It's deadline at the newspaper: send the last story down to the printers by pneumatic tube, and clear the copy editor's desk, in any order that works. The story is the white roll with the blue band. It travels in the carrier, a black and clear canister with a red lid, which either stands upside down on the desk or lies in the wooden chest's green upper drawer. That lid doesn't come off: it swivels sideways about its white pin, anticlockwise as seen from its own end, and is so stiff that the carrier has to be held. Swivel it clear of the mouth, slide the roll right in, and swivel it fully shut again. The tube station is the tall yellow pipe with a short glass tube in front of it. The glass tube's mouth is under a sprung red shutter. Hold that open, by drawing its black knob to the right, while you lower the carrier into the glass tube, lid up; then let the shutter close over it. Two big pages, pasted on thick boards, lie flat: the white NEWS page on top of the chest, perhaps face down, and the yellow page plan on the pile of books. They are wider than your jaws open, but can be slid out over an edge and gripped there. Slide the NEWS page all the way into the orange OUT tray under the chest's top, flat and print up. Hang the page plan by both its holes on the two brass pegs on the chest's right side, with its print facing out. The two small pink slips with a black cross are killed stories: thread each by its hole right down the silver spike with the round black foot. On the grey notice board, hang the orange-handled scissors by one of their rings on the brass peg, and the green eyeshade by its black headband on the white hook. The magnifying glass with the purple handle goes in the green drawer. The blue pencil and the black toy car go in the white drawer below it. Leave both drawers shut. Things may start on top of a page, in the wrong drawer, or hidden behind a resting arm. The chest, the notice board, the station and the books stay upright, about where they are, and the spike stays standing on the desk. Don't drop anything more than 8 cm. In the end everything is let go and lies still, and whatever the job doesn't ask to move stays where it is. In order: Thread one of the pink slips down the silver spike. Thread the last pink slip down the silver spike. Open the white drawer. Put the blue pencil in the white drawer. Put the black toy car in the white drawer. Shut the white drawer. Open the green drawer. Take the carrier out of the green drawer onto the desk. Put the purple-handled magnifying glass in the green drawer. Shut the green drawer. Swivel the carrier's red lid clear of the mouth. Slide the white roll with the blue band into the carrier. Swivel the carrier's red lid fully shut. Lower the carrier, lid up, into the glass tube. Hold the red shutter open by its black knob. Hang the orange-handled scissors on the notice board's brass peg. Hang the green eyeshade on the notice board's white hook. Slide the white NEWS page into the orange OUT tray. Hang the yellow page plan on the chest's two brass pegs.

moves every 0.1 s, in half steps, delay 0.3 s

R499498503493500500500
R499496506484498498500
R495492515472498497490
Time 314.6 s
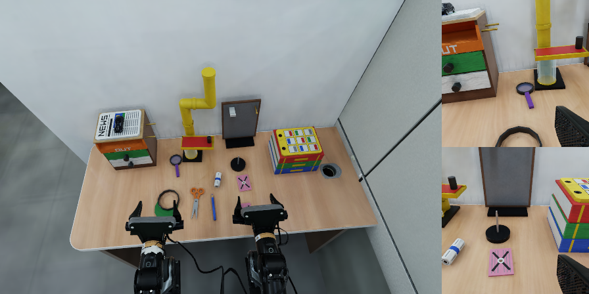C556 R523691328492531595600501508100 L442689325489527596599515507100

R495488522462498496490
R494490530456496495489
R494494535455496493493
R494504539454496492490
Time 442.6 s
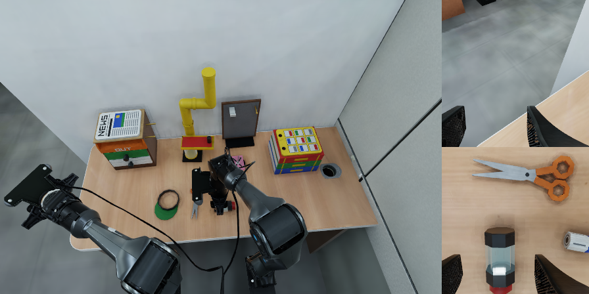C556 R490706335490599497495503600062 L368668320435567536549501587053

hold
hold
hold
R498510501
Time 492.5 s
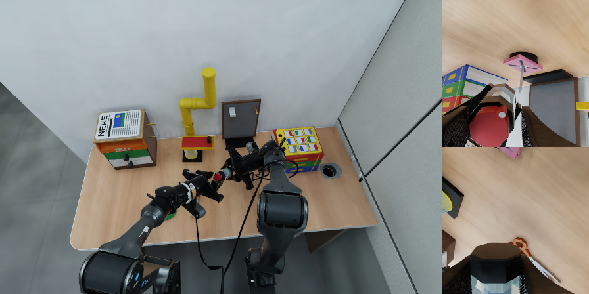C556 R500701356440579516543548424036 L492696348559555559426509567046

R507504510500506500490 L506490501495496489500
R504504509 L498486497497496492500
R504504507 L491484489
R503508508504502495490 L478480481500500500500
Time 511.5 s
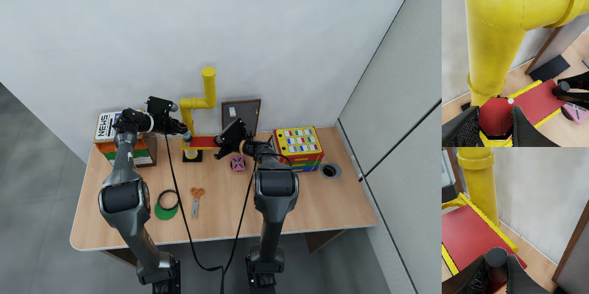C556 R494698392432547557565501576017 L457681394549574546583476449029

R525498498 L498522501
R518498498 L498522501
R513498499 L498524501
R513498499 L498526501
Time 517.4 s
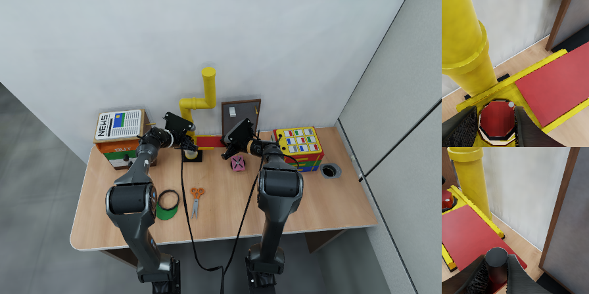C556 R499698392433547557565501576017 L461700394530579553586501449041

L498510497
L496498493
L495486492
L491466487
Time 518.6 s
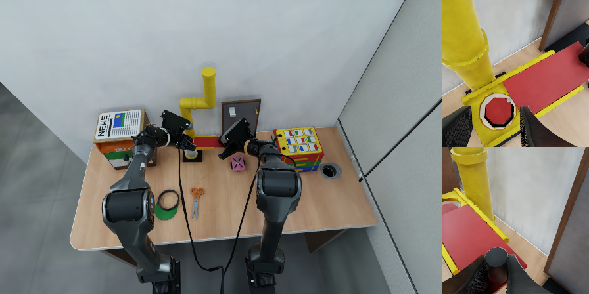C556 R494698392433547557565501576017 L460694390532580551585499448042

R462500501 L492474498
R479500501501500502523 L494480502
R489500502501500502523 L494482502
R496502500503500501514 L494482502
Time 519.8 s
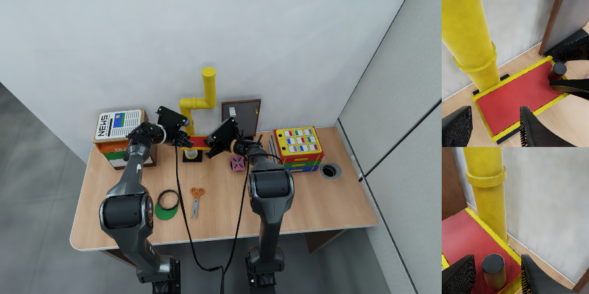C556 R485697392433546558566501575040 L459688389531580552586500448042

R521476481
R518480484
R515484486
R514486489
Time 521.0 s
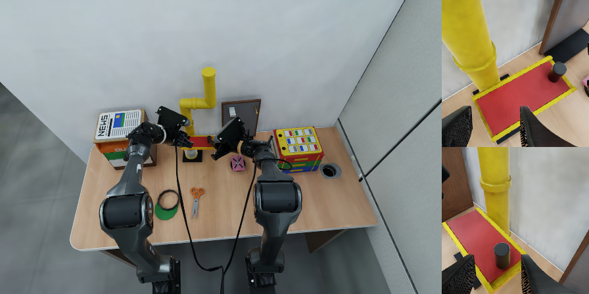C556 R490690387433546558565500576040 L459688389531580552586500448042

hold
hold
hold
hold
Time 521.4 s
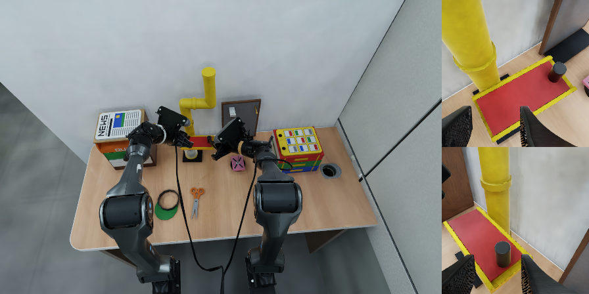C556 R491690387433546558565500576040 L459688389531580552586500448042

R511498502500502500500 L502506489495496503500
R522498505500506500500 L505512475491494504500
R543500511500510500500 L508526454482488505500
R556500513500514500500 L518540436474484507500
R565502515500518500500 L520548425469482508500
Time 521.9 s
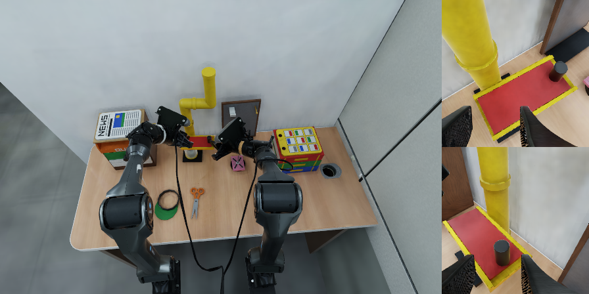C556 R492690387433546558566500575040 L458687388529581552587501450042

R567502516500518500500 L520550420468482509500
R556502513500516500500 L519550419468482509500
R545500511500514500500 L518550417468482509500
R537500509500510500500 L518550417468480509500
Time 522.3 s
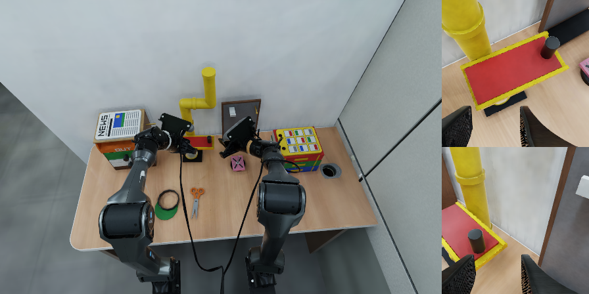C556 R503690389440546565573501568040 L460693376520589541592498460042

R535500510500510500500 L518550417468480509500
R535500510500510500500 L516548418468480509500
R535500510500510500500 L516548418468482509500
R523500509500506500500 L516546418468482509500
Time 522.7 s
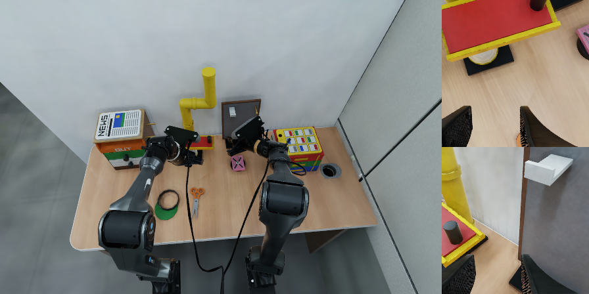C556 R509689390443546568577501564040 L463699365512595529595497469042

R512500507 L515544421469484511500
R504500507 L511534440477488508500
R503500505 L507530448480490506500
R503500505 L506528453483492506500
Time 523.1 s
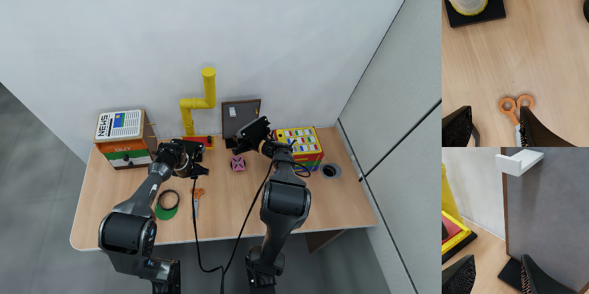C556 R513689391445546570579501561040 L465704352505599514598498480042

R502500506 L507526455483492506500
R502500506 L507524460484494505500
R500502504 L503522465487496506500
R501504502 L503520467487496506500
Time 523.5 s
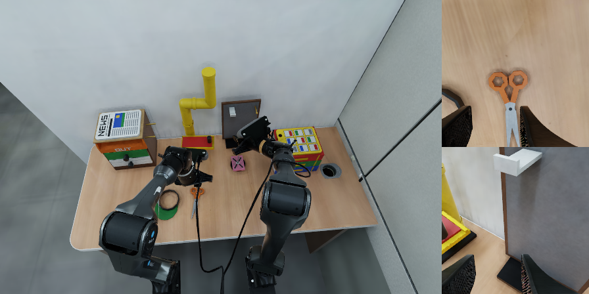C556 R513689391446546570579501561040 L467707345502600505599499487042

L502520470489498505500
L502520470489498505500
L502520470489498505500
L501518473489498505500
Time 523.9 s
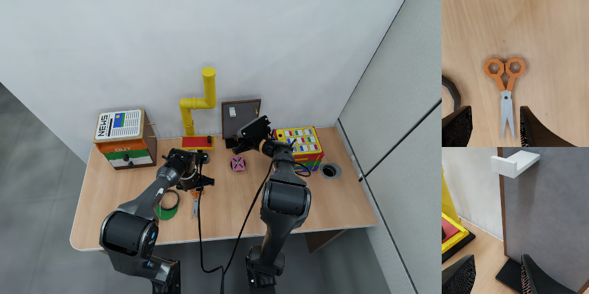C556 R513689392446546570579501561040 L468709343501600502599500490042

L500516478491500504500
L498514482492502503500
L497514485492502503500
L499514487493502504500
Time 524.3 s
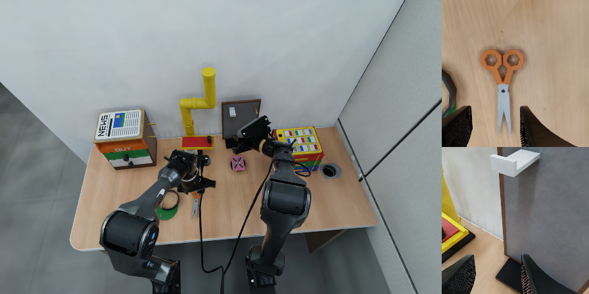C556 R513689392446546570579501561040 L468709340500600500600500492042

L499514487493502504500
L499514487495502503500
L498512489
L498508494
L499504498
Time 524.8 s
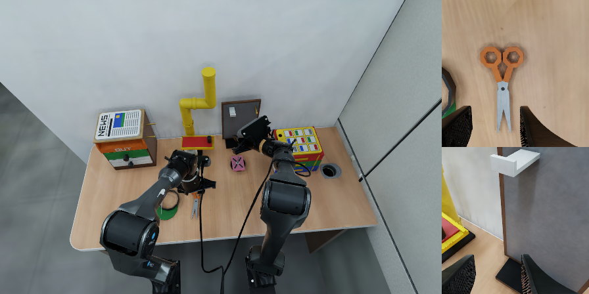C556 R513689392446546570579501561040 L468710339499600498600501492042

hold
hold
hold
hold
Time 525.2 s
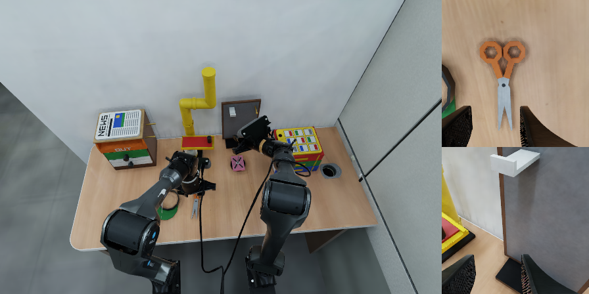C556 R513689392446546570579501561040 L468711338498600497600501491042

L502512499
L502524499
L502544499
L502552503
L503542508
L503536508
L504532509
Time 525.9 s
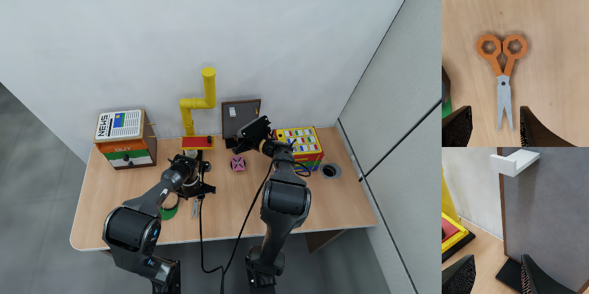C556 R513689392446546570579501561040 L467717337498600495600502491042

L503530508
L502522506
L502518506
L502516506
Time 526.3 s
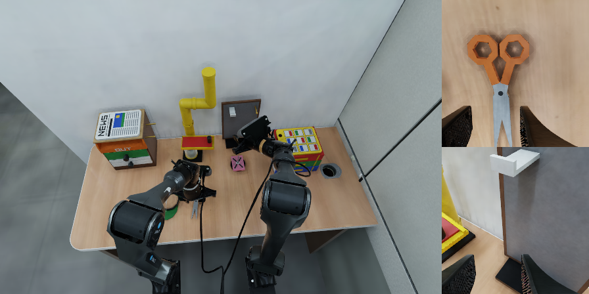C556 R513689392446546570579501561040 L468723337498600495600502491042

L503518508
L503516508
L502514506
L502514506
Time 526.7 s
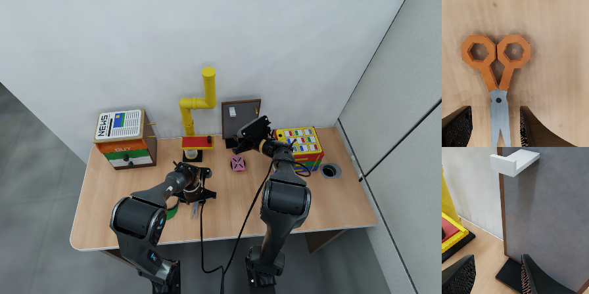C556 R513689392446546570579501561040 L468726337498600495600502491042

L502510506
L502504506
L502500506
L502500506
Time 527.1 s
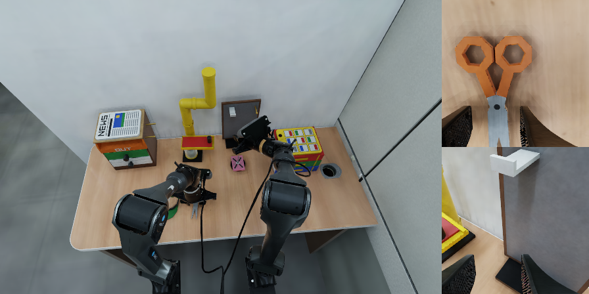C556 R513689392446546570579501561040 L468728337498600495600502491042

L502500506
L502500506
L502500506
L500500504
L500500504
L500500504
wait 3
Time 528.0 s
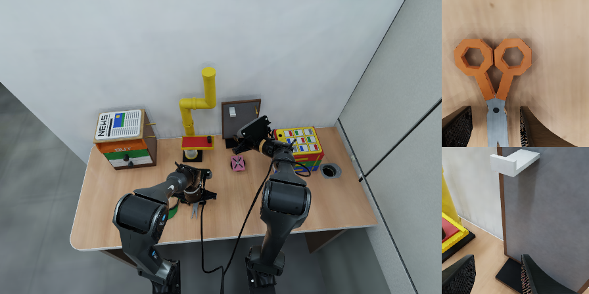C556 R513689392446546570579501561040 L468728338498600497600501491042

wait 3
L498500497497500499491
L499500498497500499491
L501502497498500501482
L502500499498500501482
L502500499497498499483
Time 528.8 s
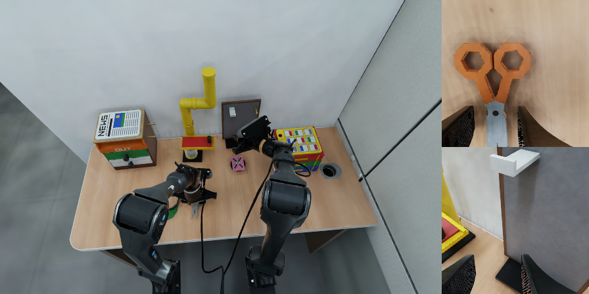C556 R513689392446546570579501561040 L468728338498600497600501491034

L503500498499500498487
L503500501500500500488
L503500501500498500493
L503500501500498500493
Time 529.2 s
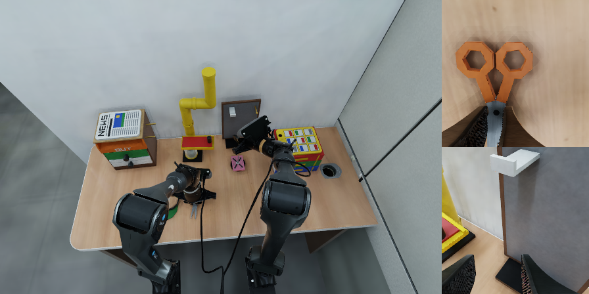C556 R513690392446546570579501561040 L467728338498600497600502491016

L503500501500500500493
hold
hold
R508494495502508499500 L503490501
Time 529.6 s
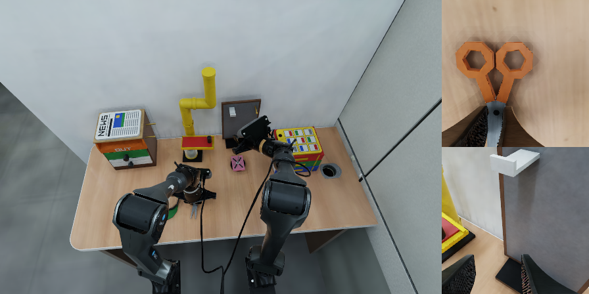C556 R513690392446546570579501561040 L467728338498600497600502491016

R516488487505514497500 L503478501
R531480475507526493500 L506460506503500498490
R544470465512536490500 L510446512508500495490
R551470457512542490500 L527446530522500486490
R555472452510544489500 L541454545532500479490
R554474448508544490500 L553460556540500474490
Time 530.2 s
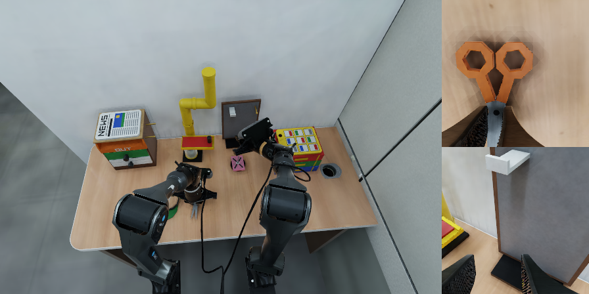C556 R519686387459545579588496548040 L469724338499600497600501491016

R553476446506544491500 L560460566545500471490
R555476445505544492500 L560458563545500471490
R555476445501546494500 L559456562544500472490
R557474444498544497500 L560452559545498473490
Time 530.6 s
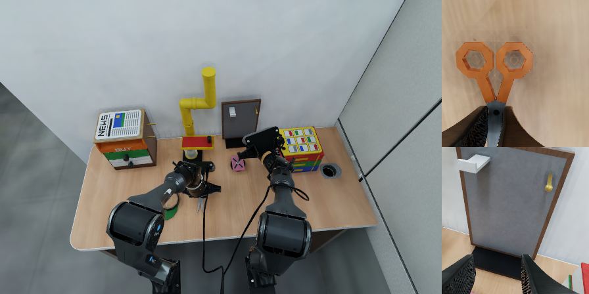C556 R528682378483543589597489524040 L478720346512598515599489492016

R556472442496542500500 L560450559545498473490
R554470444492540505500 L561448558544498476490
R552470445490538507500 L561446558542498477490
R553468446488536510500 L560448556541496478490
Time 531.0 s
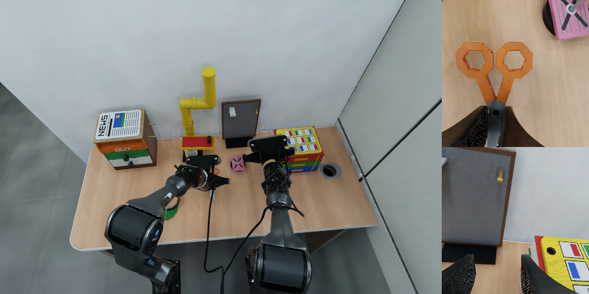C556 R536677371505543590599486501040 L487716354524591533597478490016

R552462447486532511500 L560452556541494478490
R550460449485530514500 L560452559540490481490
R552462447485528514500 L561450561540488481490
R543468456487522513500 L557448563541482483490
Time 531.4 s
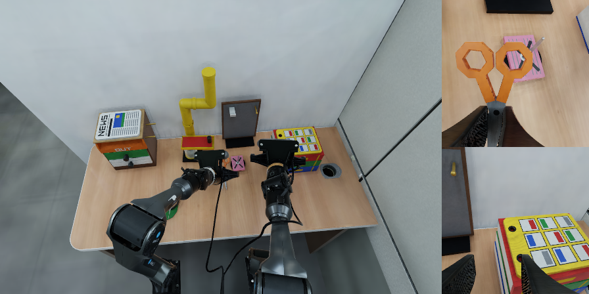C556 R546672361523551583597492478040 L499709364535578553594468485016

R531474463490516511500 L556442568545478488490
R525478469492512510500 L548440574545472492490
R524478470494510509500 L542440575546470494490
R518480476495508508500 L536440574546468497490
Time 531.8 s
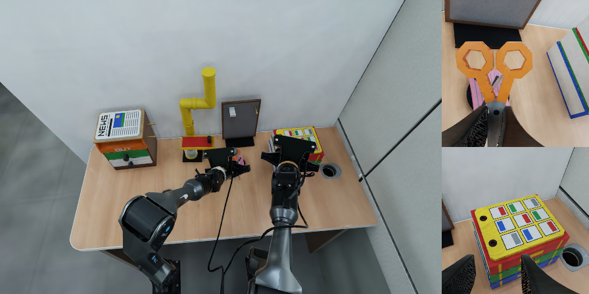C556 R552667355529558576594497466040 L509706371537565566592463486016

R510480482497506507500 L531440573547466498490
R507482486498504504500 L528438570546466501490
R509482485498504504500 L526438569544466502490
R506486491 L522440564543466503490
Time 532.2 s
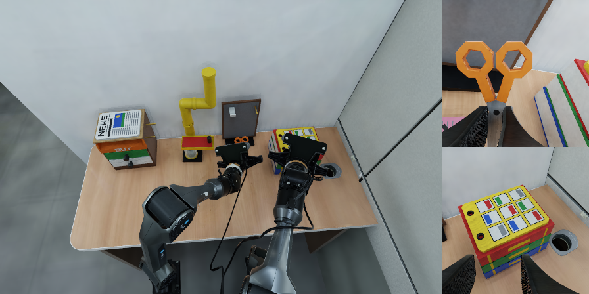C556 R556665351530563571592501460040 L517701382526548584593463492016

R501490494 L519444555538470504490
R499492498 L511450543531476504490
R500492500 L508454535528478503490
R500492500 L506456532525480503490
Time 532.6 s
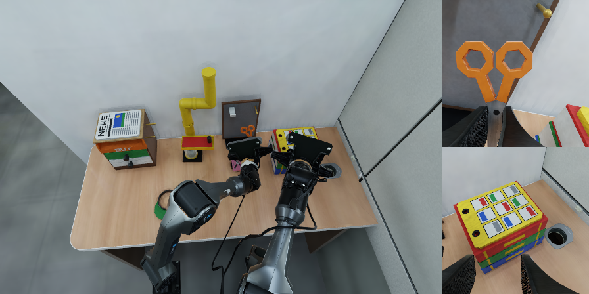C556 R557664349530565569591502458040 L523696393510530595594466501016

R500492500 L505458526523482502490
R500494500 L501462521520486501490
R500494500 L500462519520488501490
R500496500 L499464513516490502490
